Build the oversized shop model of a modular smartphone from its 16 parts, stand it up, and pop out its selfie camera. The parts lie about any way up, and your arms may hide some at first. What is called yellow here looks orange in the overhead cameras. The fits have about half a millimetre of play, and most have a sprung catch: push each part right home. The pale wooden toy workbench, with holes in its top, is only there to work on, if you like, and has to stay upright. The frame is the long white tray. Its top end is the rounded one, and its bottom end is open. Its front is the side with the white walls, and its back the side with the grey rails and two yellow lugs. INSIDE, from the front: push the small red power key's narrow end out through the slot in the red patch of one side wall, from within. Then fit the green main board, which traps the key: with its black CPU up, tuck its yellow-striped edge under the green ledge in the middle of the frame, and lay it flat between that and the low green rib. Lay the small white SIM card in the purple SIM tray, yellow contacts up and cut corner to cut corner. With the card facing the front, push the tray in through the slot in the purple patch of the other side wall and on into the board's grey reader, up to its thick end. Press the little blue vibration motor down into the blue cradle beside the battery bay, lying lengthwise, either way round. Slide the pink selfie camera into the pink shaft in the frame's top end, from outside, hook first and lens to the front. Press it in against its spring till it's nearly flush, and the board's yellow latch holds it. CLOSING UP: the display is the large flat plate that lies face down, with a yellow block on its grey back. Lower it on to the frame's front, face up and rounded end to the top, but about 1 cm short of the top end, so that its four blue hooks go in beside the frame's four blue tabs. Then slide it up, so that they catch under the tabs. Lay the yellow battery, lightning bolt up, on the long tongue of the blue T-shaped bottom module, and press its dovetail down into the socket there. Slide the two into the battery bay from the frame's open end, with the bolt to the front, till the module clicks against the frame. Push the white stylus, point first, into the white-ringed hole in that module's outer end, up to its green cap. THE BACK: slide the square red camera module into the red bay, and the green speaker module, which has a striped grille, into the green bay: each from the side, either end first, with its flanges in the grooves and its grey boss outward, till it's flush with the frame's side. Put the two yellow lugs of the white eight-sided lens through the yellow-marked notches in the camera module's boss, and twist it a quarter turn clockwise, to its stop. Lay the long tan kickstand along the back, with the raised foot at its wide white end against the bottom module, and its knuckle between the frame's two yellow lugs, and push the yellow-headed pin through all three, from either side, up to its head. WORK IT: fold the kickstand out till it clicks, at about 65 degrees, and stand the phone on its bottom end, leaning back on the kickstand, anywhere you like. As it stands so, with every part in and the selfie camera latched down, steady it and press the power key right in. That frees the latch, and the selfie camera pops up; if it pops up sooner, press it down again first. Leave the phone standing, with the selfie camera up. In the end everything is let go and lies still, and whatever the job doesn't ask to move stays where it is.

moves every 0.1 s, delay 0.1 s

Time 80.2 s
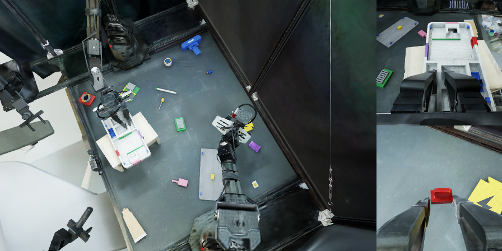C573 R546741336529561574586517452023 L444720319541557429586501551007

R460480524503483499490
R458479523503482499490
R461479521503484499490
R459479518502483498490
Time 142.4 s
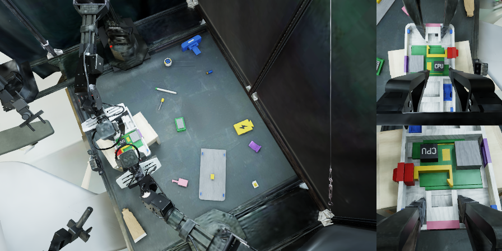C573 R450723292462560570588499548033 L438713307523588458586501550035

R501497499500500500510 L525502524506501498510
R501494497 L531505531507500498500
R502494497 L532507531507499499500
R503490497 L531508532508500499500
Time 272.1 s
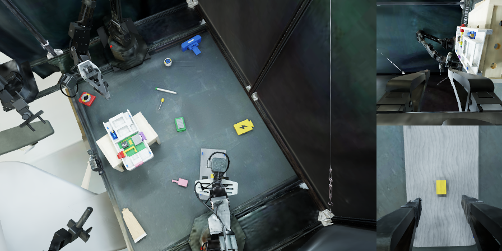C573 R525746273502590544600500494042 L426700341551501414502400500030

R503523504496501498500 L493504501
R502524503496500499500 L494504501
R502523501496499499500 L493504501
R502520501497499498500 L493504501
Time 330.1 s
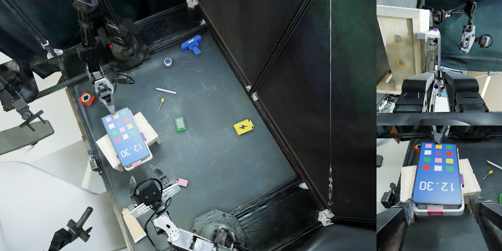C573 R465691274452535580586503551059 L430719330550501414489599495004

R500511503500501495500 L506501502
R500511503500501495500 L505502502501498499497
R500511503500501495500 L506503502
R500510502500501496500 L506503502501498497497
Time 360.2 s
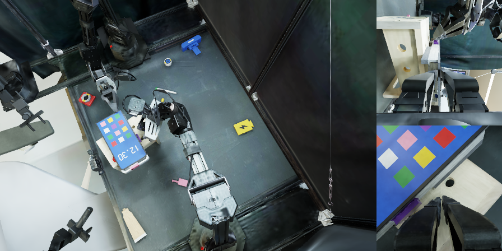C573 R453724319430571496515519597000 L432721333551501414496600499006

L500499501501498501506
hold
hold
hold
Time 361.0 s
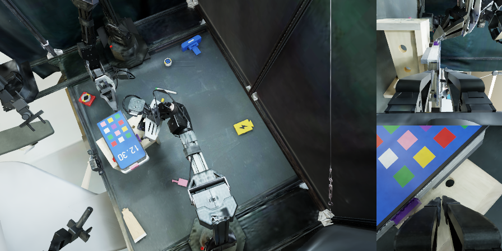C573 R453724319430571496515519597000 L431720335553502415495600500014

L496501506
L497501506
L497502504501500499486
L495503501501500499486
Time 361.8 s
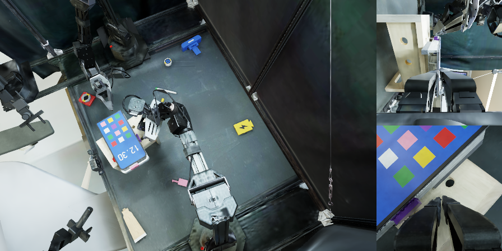C573 R453724319430571496515519597000 L426720335554503416496600500000

L495502497
L498502498
L501502497
L503501496
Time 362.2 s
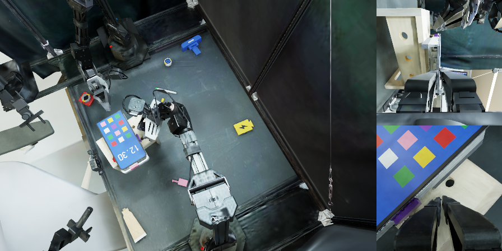C573 R453724319430571496515519597000 L425720334554502416496600500000

L504502495
L505502494
L507502494
L506501494
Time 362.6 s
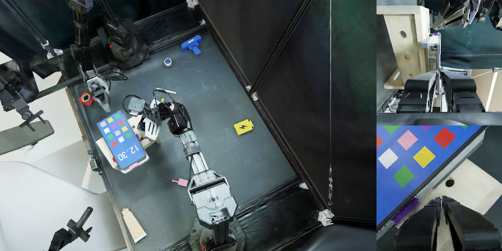C573 R453724319430571496515519597000 L425720333553502415496600500000

L506501495
L505502495
L505502495
L506501494
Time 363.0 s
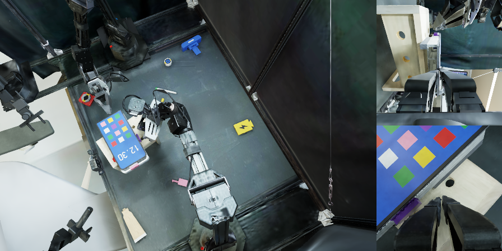C573 R453724319430571496515519597000 L426720331553502415496600500000

L506501494
L506501495
L504501496
L503502498
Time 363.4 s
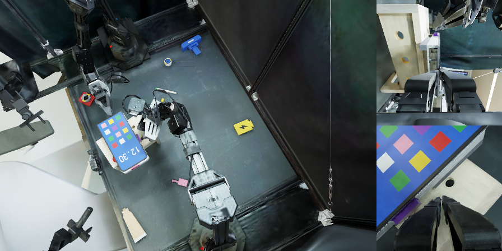C573 R453724319430571496515519597000 L427720330553502415496600500000

L503502499
L503501499
L503501499
L503501499
L503502499
L503501499
L503501499
L504501499
L503501499
L503501499
L503501499
L503501499
L503501499
L503501499
L503501499
L503501499
L503501499
R504496501 L504500499
R506493502 L504501498
R514487504499501499540 L505501497
R520482507498503498540 L505502496
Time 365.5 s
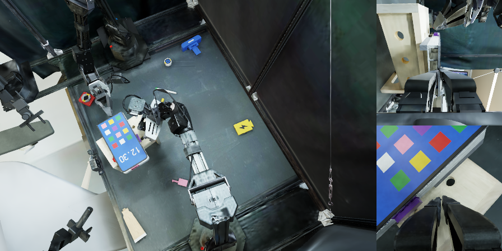C573 R454723319430571495514520597005 L427721329553502415497600501000

R525488506495508494540 L504501497
R526492504493511490529 L505502498
R526497504492513488516 L502500501
R526499503492514487506 L500499504
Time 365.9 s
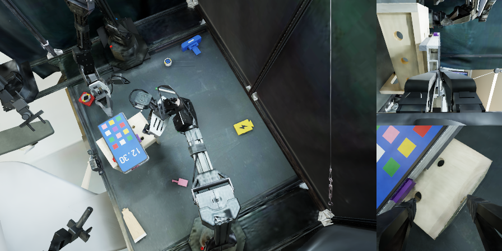C573 R462721321436577496526527593056 L427721329553502415497600501000

R527500503492515487500 L497494511
R528501503492515486500 L491489516499500501500
R527500504493515487500 L493478516496501505540
R525499504494514488500 L497468513492501508540
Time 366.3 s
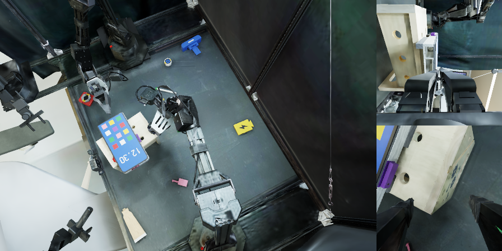C573 R471722320449586496547532582059 L425717332554502416495600499005

R519499504497510491500 L501474509493500507540
R519499503497511490500 L510476509493498507521
R522500503496514489500 L517474510493496509508
R517499503497510492500 L516482508495497507500
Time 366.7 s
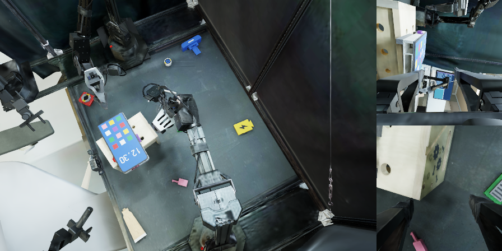C573 R477723321460592497563530571059 L425706335554498416485598488051

R518499503498511491500 L522495507499494505500
R521500504497515489500 L527503506501491504500
R525501504497517487500 L532505508502488504500
R526502504497517487500 L533505508502488504500
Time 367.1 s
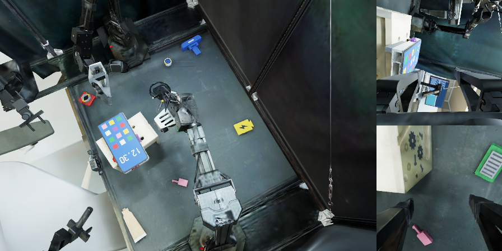C573 R483724321471596497578525558059 L432703337560500420478596484051

R524502504499516488500 L536505510502487506500
R522502504499515489500 L540506513502485507500
R518501503500512490500 L537506512501486506500
R518502502500512490500 L536506514501485506500
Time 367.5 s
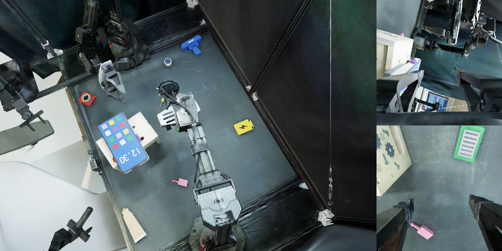C573 R490725321484599499590515541059 L444705342572506431474595482051

R519502503501513490500 L537506516500484507500
R517501502501511491500 L533505515500486507500
R517502501501512491500 L533506517500486507500
R519504501501514490500 L534506520500485508500
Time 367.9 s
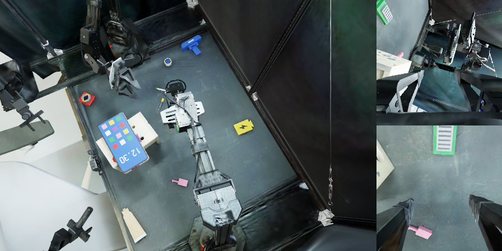C573 R495725322494600501597505526059 L456707347582513444470593477051

R517505500501512491500 L530505517500487507500
R517505500502511491500 L529507519499486507500
R518505500502512491500 L530507522499485508500
R515503500502510492500 L526506520499487507500
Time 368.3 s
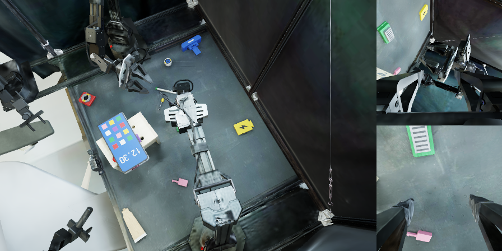C573 R500727322504600502599495509059 L466709355589520459466590471051

R517503500503511491500 L525506522498486508500
R519505499504513490500 L526508526498484509500
R517503499504510491500 L522506521498487507500
R517502500505510491500 L520507522498487507500
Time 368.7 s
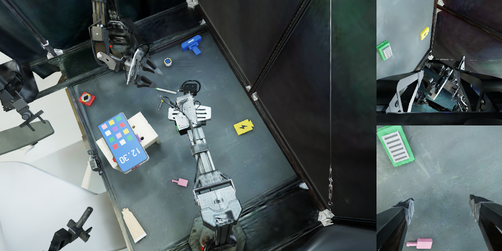C573 R505728323514599503599486494059 L474711363592528474464586463051

R516502500505510492500 L518506521498487506500
R515503500505510492500 L518506521498488506500
R511501499504506494500 L513504514498492504500
R509500500504504495500 L510503512498493504500
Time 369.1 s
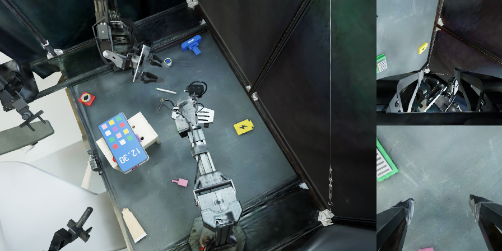C573 R510730323523597506596479480059 L479713371593535487463582456051

R509499500504504495500 L509503511499493504500
R510499500504505495500 L509503510499493503500
R508499500503504495500 L508503509499494503500
R507499500503503496500 L506502507498495503500
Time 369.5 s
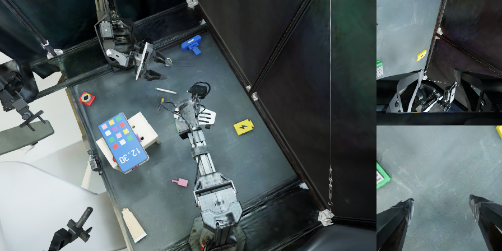C573 R513731323527596507593476473059 L482715375592539493463580452051

R507499500503503496500 L506502507498496502500
R506500500503503496500 L506502506498496502500
R506499499503502496500 L507502507499496502500
R505500499502501497500 L506502505499496502500
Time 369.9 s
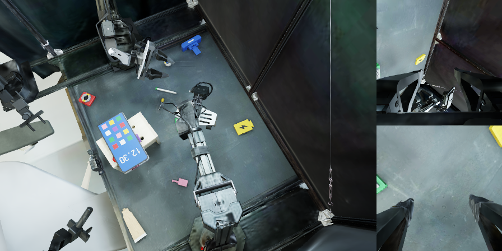C573 R514731323530595508591474468059 L483715377591541497463578449051

R504498499 L504501502
R503498499 L502500500
R502498499 L502499499
R501498499 L502499499
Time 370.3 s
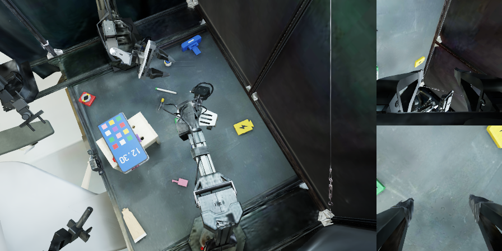C573 R515731323531595509591473467059 L484716378591542499463577447051

R502498499 L502500499
R502498499 L502500499
R501498499 L503500499
R501497499 L502500499
R502498499 L502500499
R501498500 L502499499
R502498499 L502500499
R502498499 L502500499
R502498499 L502500499
R511500500505506494500 L508503513498493503500
R520503501508512491500 L513507526495486507500
R526505501511514489500 L515509535493482509500
R528505502513514489500 L513510537492480510500
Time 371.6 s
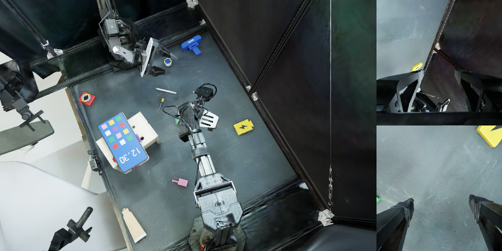C573 R518733324537592511585471456059 L486717384588547506465573441051

R531505502514514489500 L510510536492480510500
R532505502514513489500 L508510534491481510500
R534506502514513490500 L506510532490481509500
R535506502515513490500 L504509532489481509500
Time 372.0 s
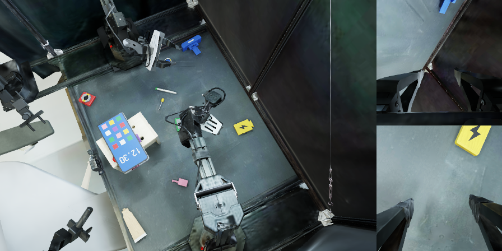C573 R526736325549585517572471437059 L489720397579558521473563427051

R536507502515513490500 L502509530489481508500
R537508501515513491500 L501508528488481507500
R538508502516512492500 L500508527488481507500
R538511501516511492500 L499507526487481507500
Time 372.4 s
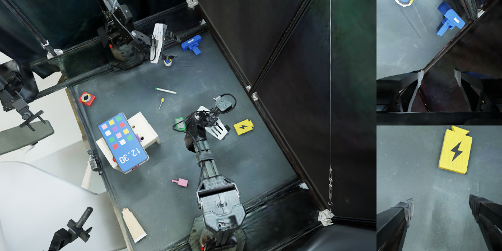C573 R537739326560577523556481420059 L489723407566569530486550414051

R539512501515511492500 L498506524487482506500
R538514501514510493500 L498505522486482505500
R534519501510507494500 L498504517488484503500
R530522502506504495500 L499503513490487502500
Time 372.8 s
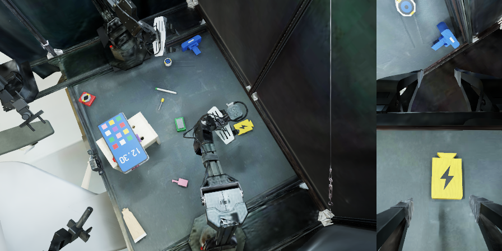C573 R548743328568568529542496409059 L488725416554578532503536407051

R521520501502501496500 L499502509491489502500
R515517500 L499502510491489501500
R508511499 L499501512489486501500
R506507497 L498501514487484501500
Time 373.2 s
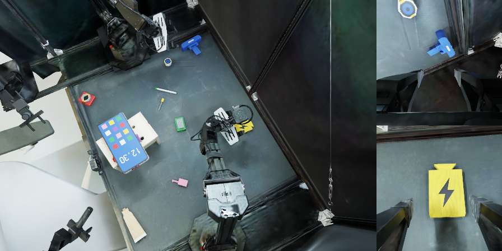C573 R554748330570565530539501408059 L487726420548582531516526405051

R504504497 L498501516485482501500
R504504497 L498500514484482500500
R504504497 L499498513484481498500
R504504496 L499497513484481498500
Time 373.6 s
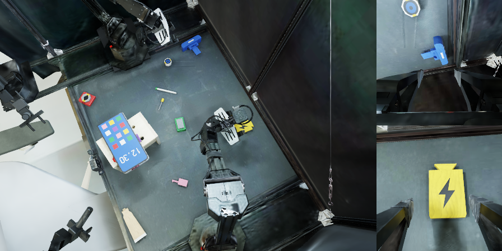C573 R554749330570565530539500408059 L486726426541588526535511407051

R504504496 L503497510485483497500
R503502498 L504500510486483498500
R502502498 L509514504490489502500
L513524499495494505500
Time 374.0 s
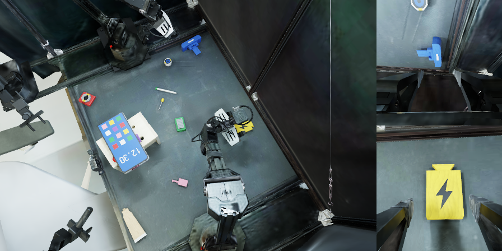C573 R555749329571564530540499408059 L486726430538591519553496416051

L513527496497498507500
L511525497498499505500
L509521499499499503500
L507518500499499502500
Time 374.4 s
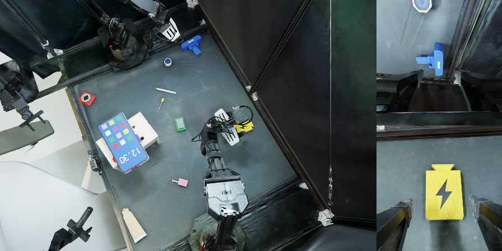C573 R555750329571564530540499408059 L489734429531593517555497417051

L504517501
L502515502499498502500
L501514502500498502500
L501511501
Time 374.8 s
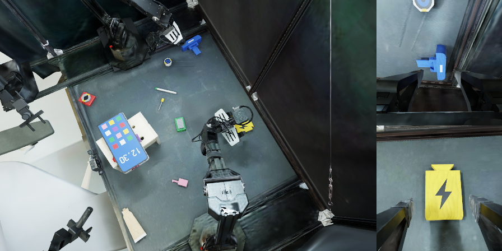C573 R555750329571564530540499408059 L491739429530594517555498416051

L500511502
L500512502
L501512502
L500509503
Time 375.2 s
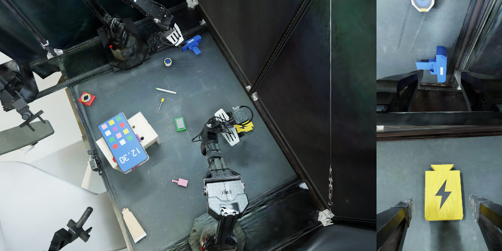C573 R555750329571564530540499408059 L492741429529594517554499416051

L499506502
L498505502
L498504502
L498504501
L498504501
L498504502
L498504501
L498504501
L498505501
L498504501
L498504502
L498504501
L498504501
L498504501
L498504501
L498504501
L498504501
R503504501 L500509502
R506508501500501500500 L502514503
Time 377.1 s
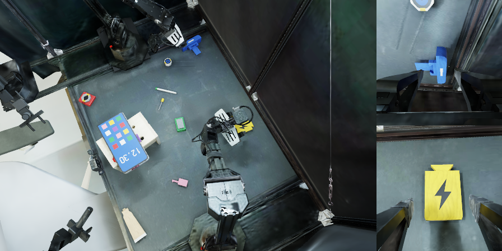C573 R555750329571564530540498408059 L492742429529594517555499416051

R510513501 L505520505
R512515501 L506521505
R512514502500502501500 L505520505
R507508502 L502513503
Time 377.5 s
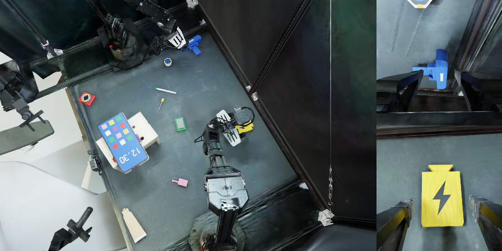C573 R558754329571564529539498408059 L494748430529594517555499417051

R506506502 L501511503
R504504505 L501511503
R505504505 L501511503
R504502505 L500509502
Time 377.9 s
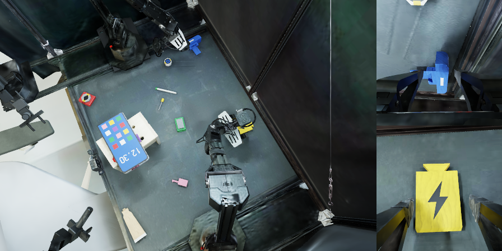C573 R560757329571565528538497408059 L496752431529594517555499417051

R505502506 L500509502
R506503505 L500509503
R505502505 L500508503
R505501506 L499506502
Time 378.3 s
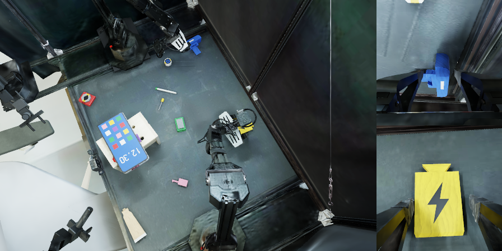C573 R561759329571565528538497408059 L496754431529594518555499416051

R504502506 L499504501
R503502504 L499503501
R502502502 L498503501
R502501503 L498502502
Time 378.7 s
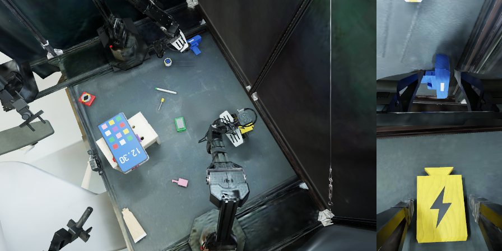C573 R562759330571564528538498408059 L497755431529594518555499416051

R502502502 L498502501
R502502501 L498502501
R502502501 L498502501
R502502501 L497502501
R502501502 L498502501
R502501501 L497502501
R502502501 L498502501
R502502501 L498502501
R502501502 L498502501
R502502501 L498502502
R502501502 L498502501
R502501502 L498502501
R501502501 L498502501
R502502501 L497502501
R502502500 L498502501
R502501502 L498502501
R502501502 L498502500
R502502501 L498501501
R502502501 L498502501
R502501501
R502501502500500500460 L498501501499499501460
R502501502500500500460 L498501501499499501460
R502502501500501500460 L498502501499499501463
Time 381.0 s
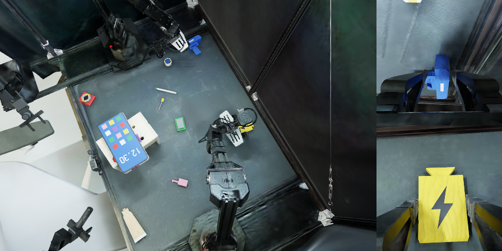C573 R562759330571564529539498408050 L496755431528594517555499416031

R501502500500501500460 L499501501499498500477
R501501501500501501460 L500501501499498500477
R501501501 L500501500499499500477
R501496500 L500495501
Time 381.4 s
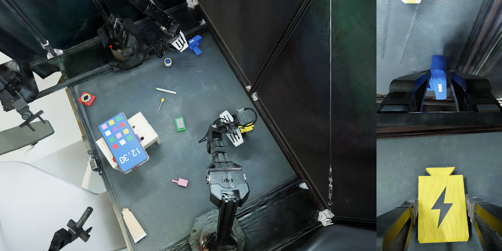C573 R562759330571564529538498408050 L496755432528594517555499416024

R501491501 L500490501
R498479502500499501490 L498478497
R495469503 L497467494
R483465505500494501490 L491466485499498498490
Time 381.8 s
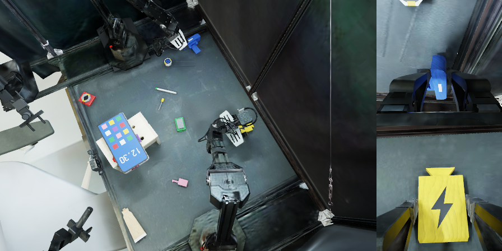C573 R561757329571565527539496408050 L494751432526595518556500417024

R470468507500490502490 L483471477498498499490
R461470509500487503490 L480475473
R457474507499486503490 L477477474498499499490
R458478505499486503490 L476478474
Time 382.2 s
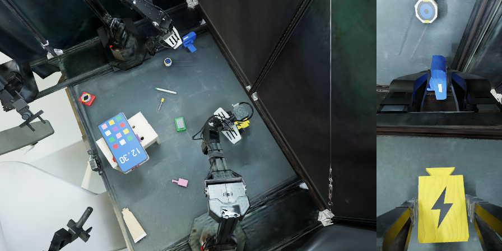C573 R553748331566567533549495413050 L488741425527595517557499418024

R459479504499486503490 L474480473498500500490
R470485503499490503490 L482488481
R470484503500490503490 L481488481498502500490
R467483503500488502490 L478484478498502500490
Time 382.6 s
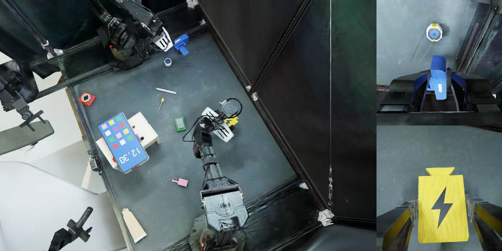C573 R542743331559570540561494421050 L480735417527595516557498418024

R459479505500485503490 L474482474498504500490
R469485504500489502490 L483487481498503500490
R470485504500490502490 L483486480498503500490
R466481505500489502490 L480484477498504501490
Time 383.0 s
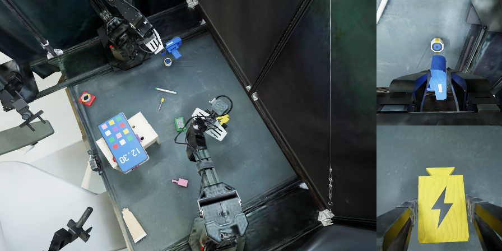C573 R532739331552572545571493430050 L472731411527595514554497416024

R459478506501486503490 L475481471498507501490
R467480507502489503490 L482486478498505501490
R467478507502489503490 L483487480498505500490
R463478507502487503490 L481486478498505500490
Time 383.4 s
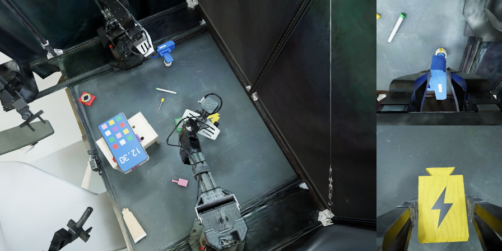C573 R522735331545574550580492440050 L464726404526596511548497412024

R456475508502485503490 L476484473498507501490
R453475508502484503490 L474484472499507501490
R453474508502484504490 L473485472499507502490
R454474507502484504490 L473487472500507502490
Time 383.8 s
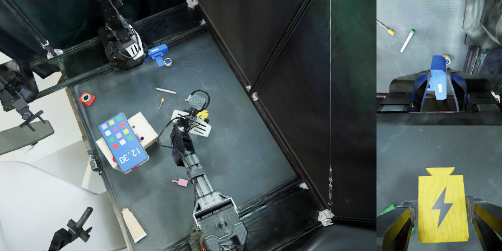C573 R510730332535576555589492454050 L455721396526596508542496409024

R457475507503485504490 L474488473500505501490
R459476507503486504490 L474489473500504501490
R460477507503487504490 L475490474500504501490
R460476507503487503490 L475490474501504501490
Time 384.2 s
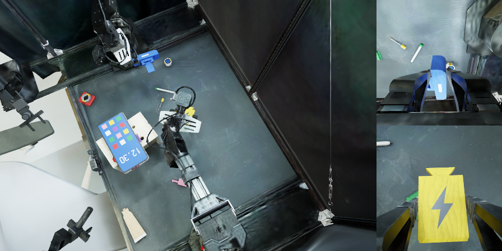C573 R497726332524577559595494470050 L446718388525596507536497407024

R457475506504486503490 L472490472
R455476506504485504490 L469490470
R453476506503484504490 L467491469501501500490
R467481505503489503490 L478494479
